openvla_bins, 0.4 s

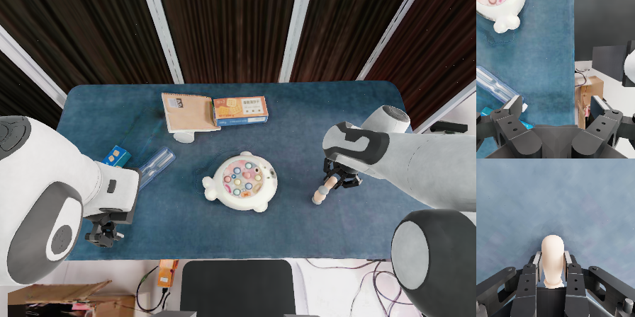R 322 80 879, -18 58 80, 71 63 -30, 26. L -249 120 556, 0 43 90, -4 90 -43, 85. Camera 868, -1 -42 -91

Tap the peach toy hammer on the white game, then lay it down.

128 128 127 127 127 128 1 128 128 128 128 128 128 255
